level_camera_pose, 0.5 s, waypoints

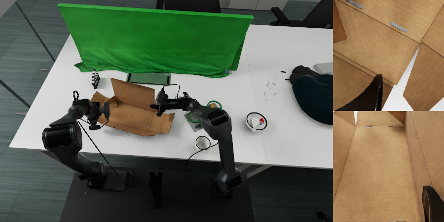R -62 870 570, -82 52 24, 29 2 96, 3. L -363 885 491, -4 97 25, 13 25 -96, 99. Camera 934, 2 85 52, 100 -2 0
R484718393418552524529502596003 L409721373496597525513525404099

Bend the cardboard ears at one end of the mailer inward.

R484718393418552524529502596000 L405719379496597526514526404100
